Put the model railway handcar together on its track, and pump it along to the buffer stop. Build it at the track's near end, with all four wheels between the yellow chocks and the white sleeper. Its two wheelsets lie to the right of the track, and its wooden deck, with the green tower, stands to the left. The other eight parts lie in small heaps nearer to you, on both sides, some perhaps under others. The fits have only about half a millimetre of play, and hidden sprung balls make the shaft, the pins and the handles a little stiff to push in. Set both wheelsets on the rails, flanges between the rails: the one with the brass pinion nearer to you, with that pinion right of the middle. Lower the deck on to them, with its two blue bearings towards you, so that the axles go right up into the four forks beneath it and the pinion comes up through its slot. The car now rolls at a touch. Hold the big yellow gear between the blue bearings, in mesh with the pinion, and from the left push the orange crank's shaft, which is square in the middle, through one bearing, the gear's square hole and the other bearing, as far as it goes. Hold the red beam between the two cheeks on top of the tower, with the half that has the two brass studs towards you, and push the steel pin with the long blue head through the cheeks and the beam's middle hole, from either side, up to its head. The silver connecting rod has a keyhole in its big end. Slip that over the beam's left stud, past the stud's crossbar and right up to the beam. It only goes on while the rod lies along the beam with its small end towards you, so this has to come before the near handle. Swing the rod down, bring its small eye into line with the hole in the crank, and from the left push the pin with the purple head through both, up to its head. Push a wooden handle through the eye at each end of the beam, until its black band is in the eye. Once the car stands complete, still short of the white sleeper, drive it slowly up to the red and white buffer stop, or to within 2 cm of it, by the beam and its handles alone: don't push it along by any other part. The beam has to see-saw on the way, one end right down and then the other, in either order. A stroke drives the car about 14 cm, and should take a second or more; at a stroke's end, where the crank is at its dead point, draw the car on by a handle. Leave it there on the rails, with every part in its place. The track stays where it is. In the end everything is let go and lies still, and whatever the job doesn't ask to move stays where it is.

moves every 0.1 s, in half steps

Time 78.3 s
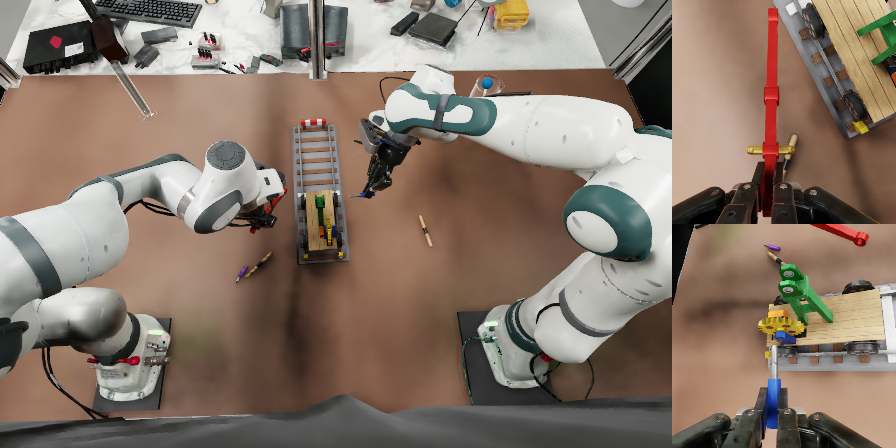C566 R527729373461582457488541590011e611618314 L455737353498600506593504463010e387615269

R457494500492510499490 L556468495516476505490
R459500499493508498490 L554470494517480502490
R455508497 L554470492517480502490
R453516498 L558468494519478498490
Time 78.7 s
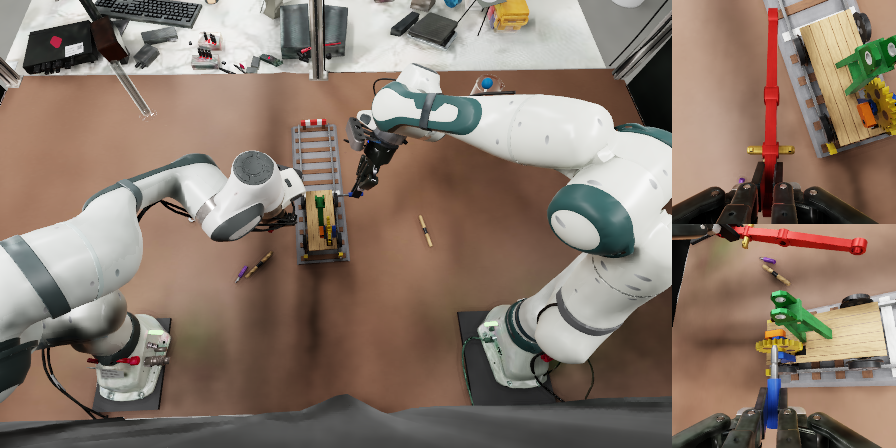C566 R519729373461581456492545589011e607619316 L466731352496599515597508476010e390616266

R459522496 L549474495517482499490
R479512499 L548474491520482500490
R496498501 L552472496522478496490
R501492502 L548474497520484497490e520516470
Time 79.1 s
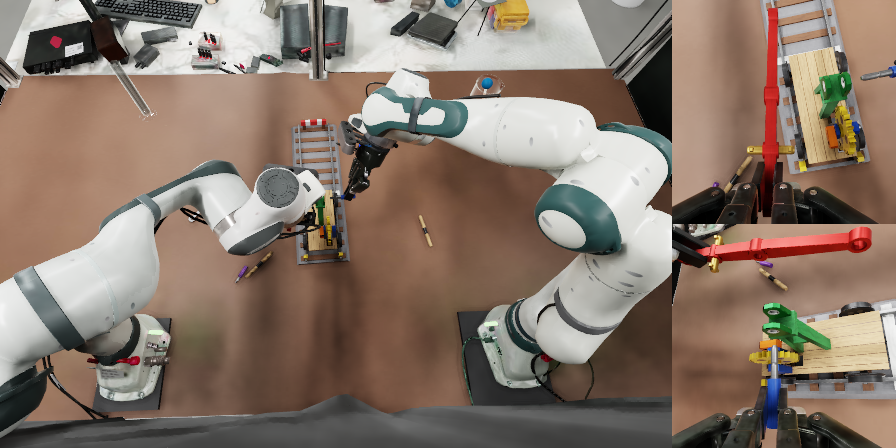C566 R514732373461581456492545589011e604621318 L479724350496596529599507492010e395620259

R499496498 L548480494519484495490e523520470
L549480498521482494490
L543480500519488495490
L536496498516490498490
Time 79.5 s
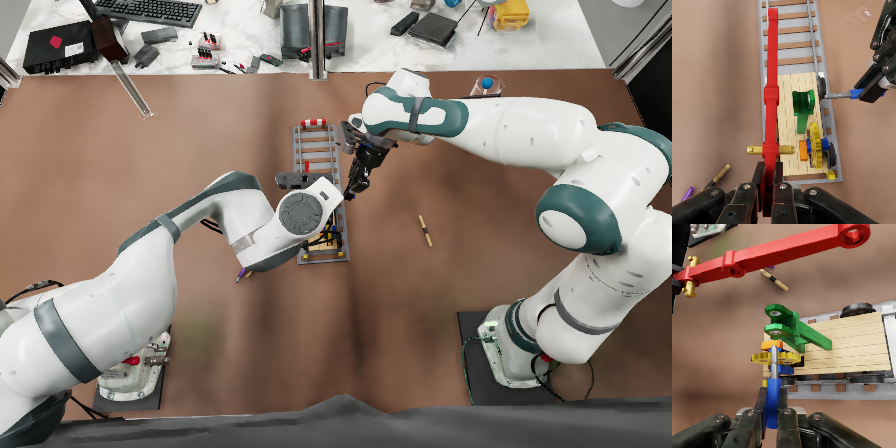C566 R514732373461581456492545589011e604621318 L488720349496591541600503503010e400624253

L534506505509490496490
L534506512509492496490
L524512509506496498490
L516516505
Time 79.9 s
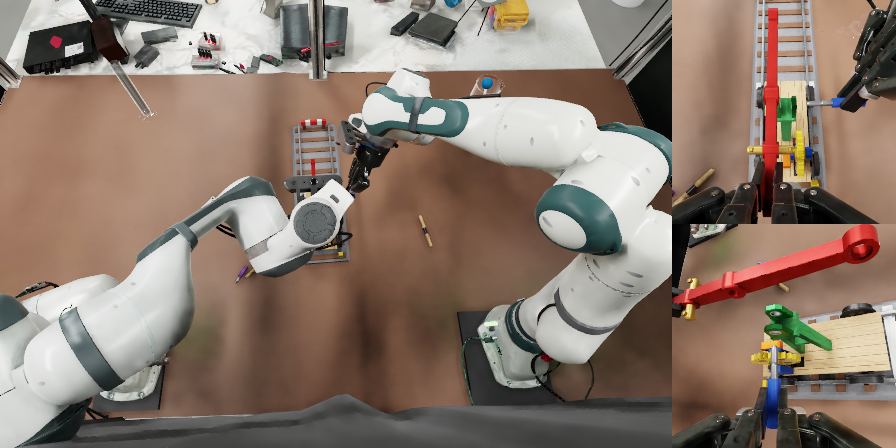C566 R514732373461581456492545589011e604621318 L494721351497590544600500507010e405627252

L512518509
L510514510
L511514504
L510514503503498500490
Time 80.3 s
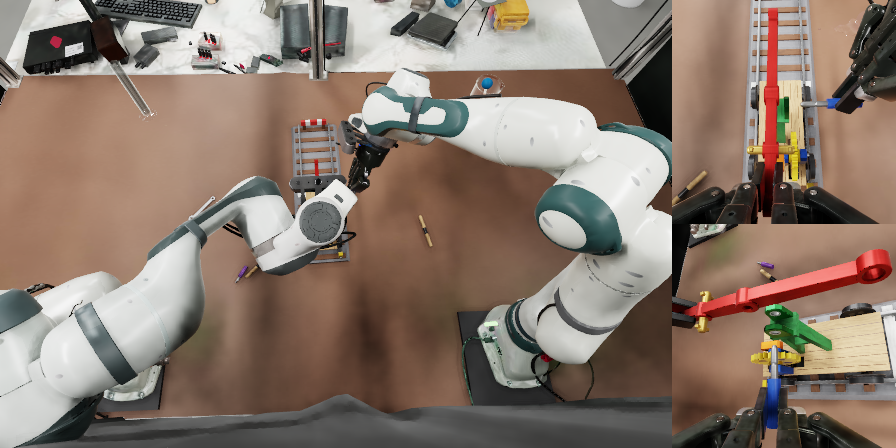C566 R514732373461581456492545589011e604621318 L496724353497590544600500507010e408628253

L509512506
L508512504
L504508502
L501504502
